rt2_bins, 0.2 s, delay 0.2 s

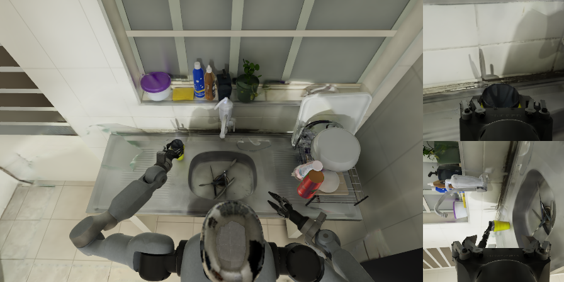R 303 -205 193, 69 70 -17, -12 -12 -98, 85. L 623 270 131, 88 -18 -44, -20 -98 0, 70. Camera -101 30 1287, 54 3 -84, 3 -100 -2

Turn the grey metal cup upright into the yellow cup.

0 128 128 128 128 128 128 39 128 128 128 128 127 129 29
